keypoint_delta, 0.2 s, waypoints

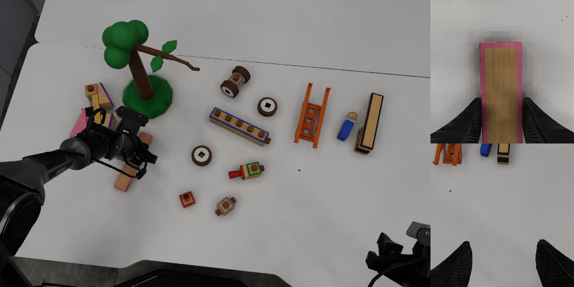R 311 609 44, 13 80 58, 97 1 -24, 49. L -200 852 292, 10 97 23, 93 0 -38, 31. Camera 870, 0 94 35, 100 0 0

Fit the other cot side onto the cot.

R499500500496500502505500499 L502467499490499505511500496
